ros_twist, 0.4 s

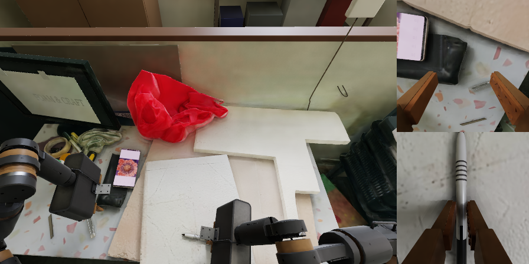R 353 -19 63, 7 41 -91, 99 -17 0, 9. L 451 303 91, 2 -8 -100, -99 -15 -1, 49. Base. Camera 272 -1 646, 61 3 -79, 1 -100 -3

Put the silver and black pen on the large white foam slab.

right_twist: {linear: {x: -0.003, y: -0.006, z: 0.002}, angular: {x: -0.02, y: 0.02, z: 0.00}}
right_gripper: {position: 0.004}
left_twist: {linear: {x: 0.000, y: 0.000, z: 0.000}, angular: {x: 0.00, y: 0.00, z: 0.00}}
left_gripper: {position: 0.048}
cmd_vel: {linear: {x: 0.000, y: 0.000}, angular: {z: 0.000}}
